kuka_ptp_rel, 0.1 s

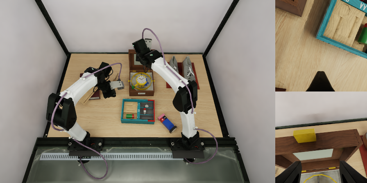R joints 35 120 120 -45 30 29, 497 -54 267, 79 -6 -61, -9 -100 -3, 49. L joints -21 93 73 -63 20 46, 270 139 139, -1 -35 -94, -93 -34 14, 0. Camera -179 -1 961, 50 -1 -86, 0 -100 1

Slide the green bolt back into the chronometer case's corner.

R: PTP_REL {A1 -0.64, A2 0.46, A3 1.34, A4 -2.83, A5 -0.92, A6 2.03}
R: GRIP(50.0)
L: PTP_REL {A1 -1.69, A2 2.29, A3 2.77, A4 0.37, A5 -1.71, A6 -3.96}
